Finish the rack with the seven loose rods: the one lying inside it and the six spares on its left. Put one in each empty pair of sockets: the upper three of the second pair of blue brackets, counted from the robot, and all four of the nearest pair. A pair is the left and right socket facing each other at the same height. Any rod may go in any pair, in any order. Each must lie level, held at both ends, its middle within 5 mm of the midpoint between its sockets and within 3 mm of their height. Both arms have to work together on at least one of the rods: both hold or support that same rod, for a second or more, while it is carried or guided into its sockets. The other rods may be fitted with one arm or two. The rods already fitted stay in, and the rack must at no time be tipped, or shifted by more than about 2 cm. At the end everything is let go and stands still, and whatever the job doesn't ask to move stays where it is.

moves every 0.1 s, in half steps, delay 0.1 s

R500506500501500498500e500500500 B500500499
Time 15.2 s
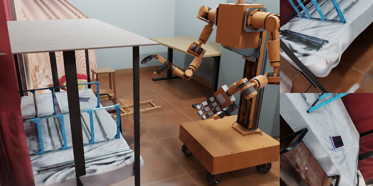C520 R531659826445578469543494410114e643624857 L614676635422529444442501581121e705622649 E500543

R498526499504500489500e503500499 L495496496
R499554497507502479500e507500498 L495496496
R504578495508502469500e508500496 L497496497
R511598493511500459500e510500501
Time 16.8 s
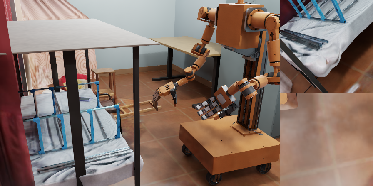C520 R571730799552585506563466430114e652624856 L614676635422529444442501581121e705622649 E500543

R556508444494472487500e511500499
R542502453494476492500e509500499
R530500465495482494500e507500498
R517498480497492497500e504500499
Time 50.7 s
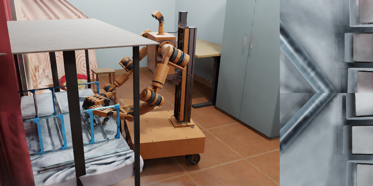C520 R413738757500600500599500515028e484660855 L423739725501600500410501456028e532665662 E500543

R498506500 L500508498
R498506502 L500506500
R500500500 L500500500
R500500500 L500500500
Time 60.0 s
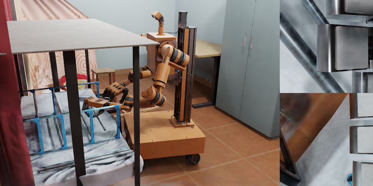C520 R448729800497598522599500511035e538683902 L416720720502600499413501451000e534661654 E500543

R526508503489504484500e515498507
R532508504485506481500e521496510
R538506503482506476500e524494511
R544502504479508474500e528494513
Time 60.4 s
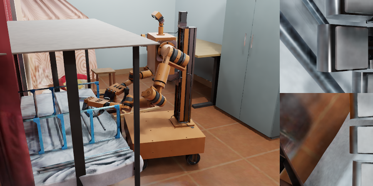C520 R454730800510599512599489508035e541682903 L416720720502600499413501451000e534661654 E500543

R544498506475510471500e532492516
R545492509473510469500e534490517
R542484512472512466500e535488519
R540480516468514465500e537486519
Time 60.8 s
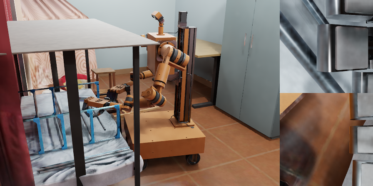C520 R464729801532594492595468505035e548680906 L416720720502600499413501451000e534661654 E500543

R535474519466516467500e539484520
R528464524464518465500e541482522
R521458530464520465500e541480522
R511454537463522469500e541478522
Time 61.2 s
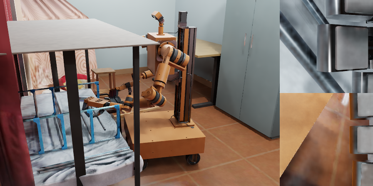C520 R470722806552577464584446505035e556676911 L416720720502600499413501451000e535661654 E500543

R504450543463522471500e541476522
R496448552463524471500e538474524
R488450561464526473500e538474524
R483446568464526475500e537472521
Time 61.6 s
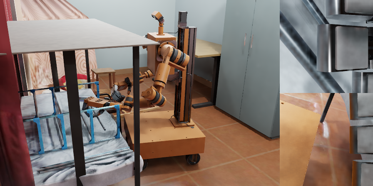C520 R471711816558550436571430510035e564671915 L416720720502600499413501451000e535661654 E500543

R480448574466526477500e535472521
R477452579467526480500e533472520
R474454583469526482500e529472520
R474458585472526485500e527472519
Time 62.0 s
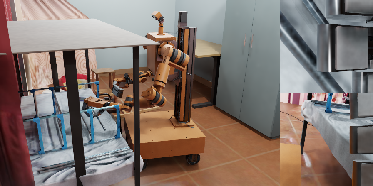C520 R466701832550523416561422515035e571665920 L416720720502600499413501451000e535661654 E500543

R476462585474524487500e525474517
R476466583476524489500e522476514
R479470577479522490500e520478514
R483474570481518492500e516480513
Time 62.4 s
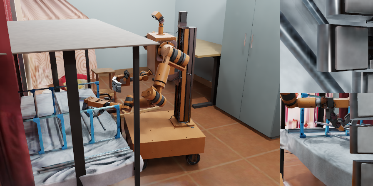C520 R461692850535501406557420520035e576660923 L416720720502600499413501451000e535661654 E500543

R487478561485516495500e512484510
R489482549489512496500e511486508
R491488535493508497500e507490505
R496494520496506499500e506494503
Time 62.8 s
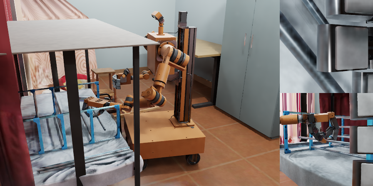C520 R458688861525490404556420523035e579657925 L416720720502600499413501451000e534661654 E500543

R499498508e502498500
hold
hold
hold
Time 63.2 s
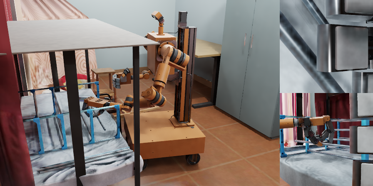C520 R457687863523488403556420523035e579656926 L416720720502600499413501451000e534661654 E500543

hold
R500500500500500500540
R500500502500500500540
R500500502500500500540
R500502500500500500538
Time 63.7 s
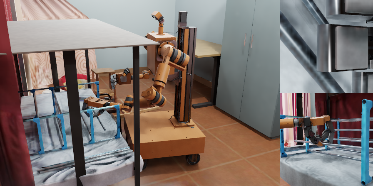C520 R457687863523488403556420523087e579656926 L416720720502600499413501451000e534661654 E500543

R500502500500500500517
hold
hold
hold
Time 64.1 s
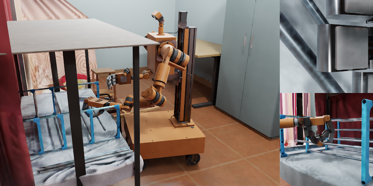C520 R457687863523488403556420523114e579656926 L416720720502600499413501451000e534661654 E500543

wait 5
L498502500e498500502
L495508495501498496500e490496500
L489514492502498490500e480488496
L486522489503498484500e472484497
L482522486503496482500e466478496
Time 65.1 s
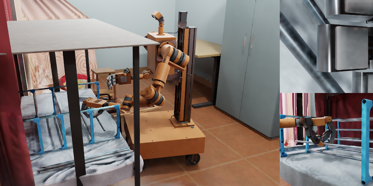C520 R457688863523488403556420523114e579656926 L414721719507600501414506450000e531659653 E500543

L482520486506496479500e462474495
L482516486506496477500e460468495
L482512488508496479500e458464494
L481504492510498479500e458462494
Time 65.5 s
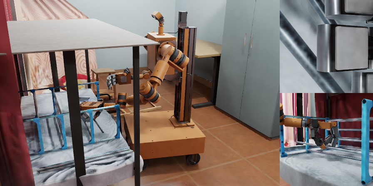C520 R457688863523488403556420523114e579656926 L411726716522597505417521448000e524653652 E500543

L481496492508498481500e460462495
L482486497509498483500e464462495
L482482499511498484500e468462496
L484480499508498487500e472466497
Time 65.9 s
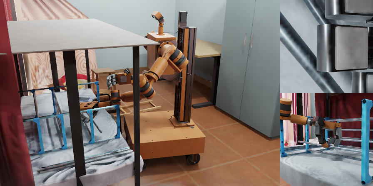C520 R457688863523488403556420523114e579656926 L407725714535593511422536449000e516646651 E500543

L486478501508498491500e478470496
L489482502507500493500e484478497
L494490501e492488499
L496496499e496496499
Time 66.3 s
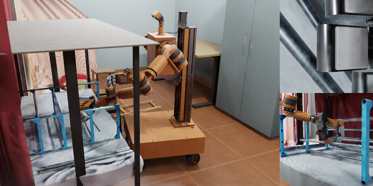C520 R457688863523488403556420523114e579656926 L405721715541590516425543450000e511640650 E500543

hold
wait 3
L496502497
L493502497
L494502497
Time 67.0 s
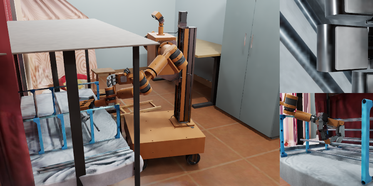C520 R457688863523488403556420523114e579656926 L404721714541590516425544450000e511640651 E500543

L494502497
L494502497
L494500499
L494500499502500500500
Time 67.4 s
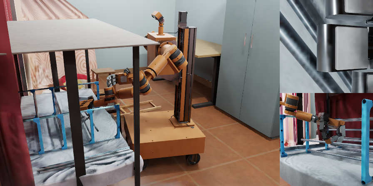C520 R457688863523488403556420523114e579656926 L403721714541590516425543450000e511640651 E500543

L496502499
L496502497
L496502497
L496502497
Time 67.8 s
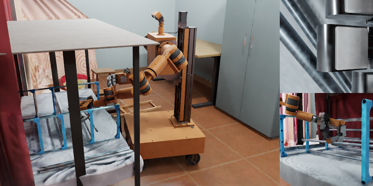C520 R457688863523488403556420523114e579656926 L402721713541590517425544451000e510641652 E500543

L496500499
L496500499
L496502501
L497502504
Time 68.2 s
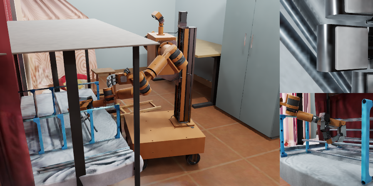C520 R457688863523488403556420523114e579656926 L401721713541590517425544451000e510641653 E500543

L499500506
hold
hold
hold
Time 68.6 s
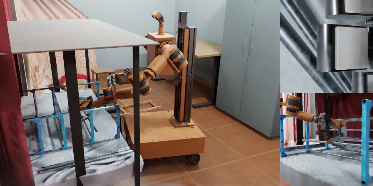C520 R457688863523488403556420523114e579656926 L401721714541590517425544451000e510641653 E500543

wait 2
L498500500
L496500501
L497500504
L497500504
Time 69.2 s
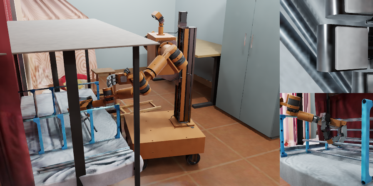C520 R457688863523488403556420523114e579656926 L400721714541590517425544451000e510641653 E500543

L497500504
L499502504
L497500506
L497500506
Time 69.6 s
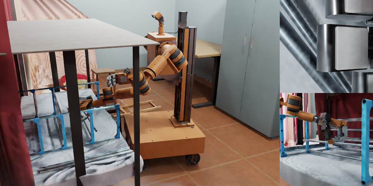C520 R457688863523488403556420523114e579656926 L400721715541590517425544451000e509641654 E500543

L499500506
L499500504
hold
hold
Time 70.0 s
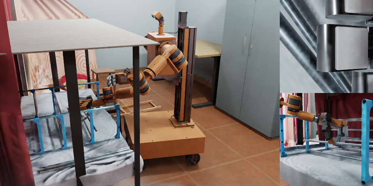C520 R457688863523488403556420523114e579656926 L400721716541589517425544451000e508641655 E500543

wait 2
L498502502
L497502504
L499502506
L499502506
L497502506
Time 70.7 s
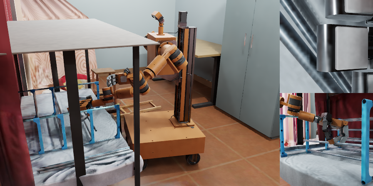C520 R457688863523488403556420523114e579656926 L400721717541589517425544451000e508641655 E500543

L497502504
L499500504
L499500504
hold
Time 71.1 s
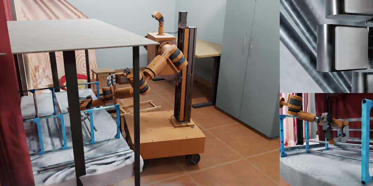C520 R457688863523488403556420523114e579656926 L399721718541589517425544451000e508641656 E500543

hold
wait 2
L496500501
L493500505500502500500
L495500507
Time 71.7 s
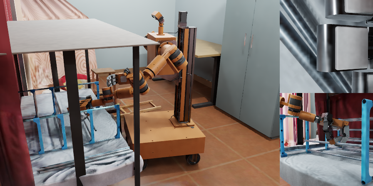C520 R457688863523488403556420523114e579656926 L399721718541589517425544451000e507641656 E500543

L495500505
L495500505
L495500503
L496500501500502500500
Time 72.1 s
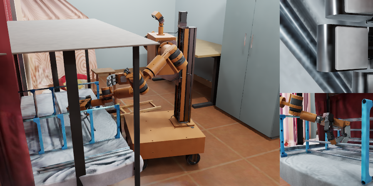C520 R457688863523488403556420523114e579656926 L398721719541589517424544452000e506642658 E500543

L496500499
L496500499
L496500499500502500500
L494500499
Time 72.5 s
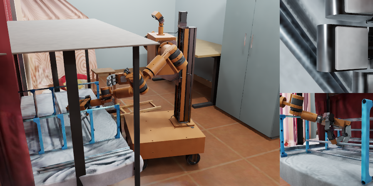C520 R457688863523488403556420523114e579656926 L397721719542590516424544452000e506642659 E500543

L494502499500502500500
L496502501
L496500499500502500500
hold
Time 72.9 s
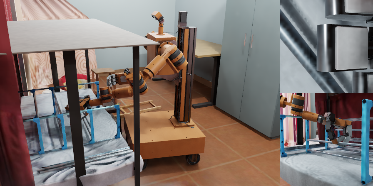C520 R457688863523488403556420523114e579656926 L395721719542590515423544454000e506642660 E500543

L498500498
L498502498
hold
hold
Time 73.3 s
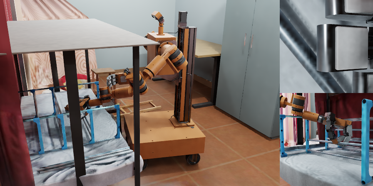C520 R457688863523488403556420523114e579656926 L395721718542590515423544454000e506642660 E500543

hold
hold
hold
L502502498
L504502499
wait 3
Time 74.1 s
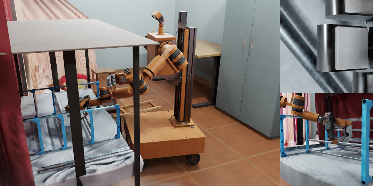C520 R457688863523488403556420523114e579656926 L395721719542590515423544454000e506643660 E500543

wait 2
L501500496
L503500494
L503502494
L501500496
L503500496
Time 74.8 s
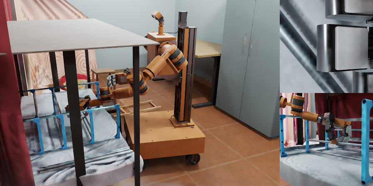C520 R457688863523488403556420523114e579656926 L396721718542590515423544454000e506643659 E500543

L503500496
L503502496
L501502496
L503500496
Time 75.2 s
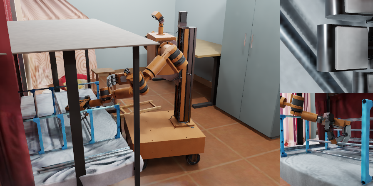C520 R457688863523488403556420523114e579656926 L396721717542590515423544454000e507643659 E500543

L503500494
L501500496
L500500498
hold
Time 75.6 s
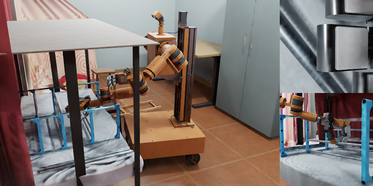C520 R457688863523488403556420523114e579656926 L396721716542590515423544454000e507643658 E500543

hold
hold
L500502502
L499502504
L497500504
L497500504
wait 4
L500502502
L499500504
hold
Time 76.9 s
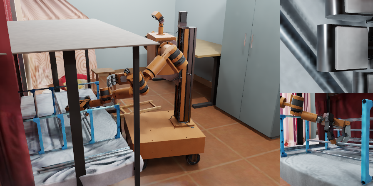C520 R457688863523488403556420523114e579656926 L396721716542590515423544454000e507643658 E500543

hold
hold
hold
L500502502500500500514
L500502500500500500508
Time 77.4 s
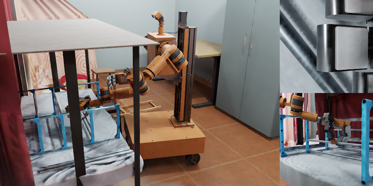C520 R457688863523488403556420523114e579656926 L396721717542590515423544454005e507643658 E500543

hold
hold
hold
hold
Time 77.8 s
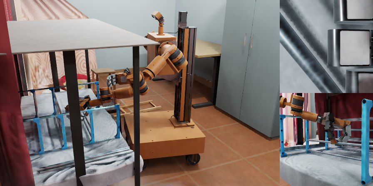C520 R457688863523488403556420523114e579656926 L396721717541590515423544454007e507643659 E500543

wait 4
L500500500500500500507
L500500500500500500507
hold
hold
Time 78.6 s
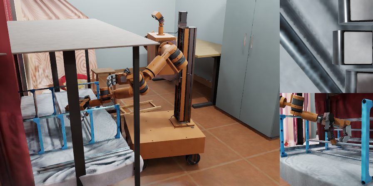C520 R457688863523488403556420523114e579656926 L396721717541590515423544454013e507643659 E500543

hold
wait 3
L500500500500500500507
L500502500500500500507
hold
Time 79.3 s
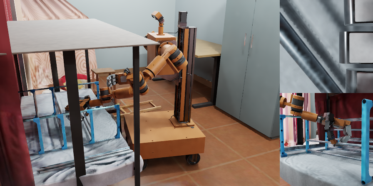C520 R457688863523488403556420523114e579656926 L396721717541590515423544454019e507643659 E500543

hold
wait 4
L500500500500500500508
L500500500500500500508
hold
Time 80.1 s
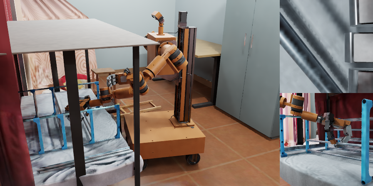C520 R457688863523488403556420523114e579656926 L396721717541590515423544454025e507643659 E500543

hold
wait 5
L502502500500500500525
L500502500500500500525
hold
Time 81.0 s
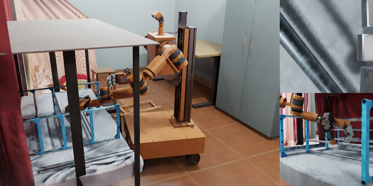C520 R457688863523488403556420523114e579656926 L396721717541590515423544454048e507643659 E500543

hold
hold
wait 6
L496492497
L493484497
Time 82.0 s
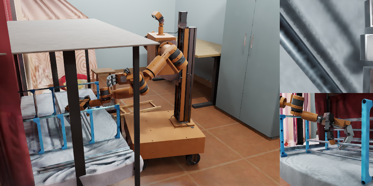C520 R457688863523488403556420523114e579656926 L396721717542590515423544454049e506642659 E500543

L491476496
L487472495
L485466495
L483460493
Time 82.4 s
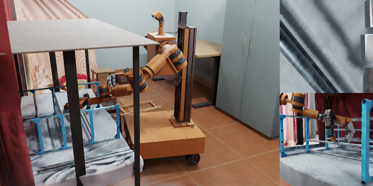C520 R457688863523488403556420523114e579656926 L394716716542589515423544454049e504637657 E500543

L489440496494500511500
L496422499490502521500
L500418500490502522500
L498420498487502524500
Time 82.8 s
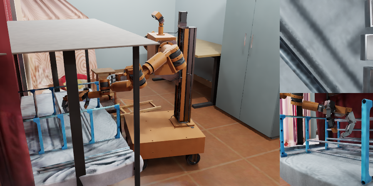C520 R457688863523488403556420523114e579656926 L392702717533594511418534454049e504630652 E500543

L499422496487502524487
L500422498487502524487
L501456496492500513500e515502486
L498488498e509510498
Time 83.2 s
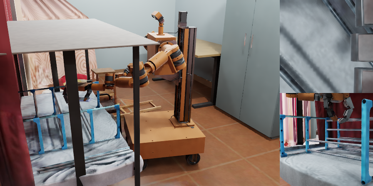C520 R457688863523488403556420523114e579656926 L391686716517599501413515452036e507626646 E500543

hold
hold
hold
hold
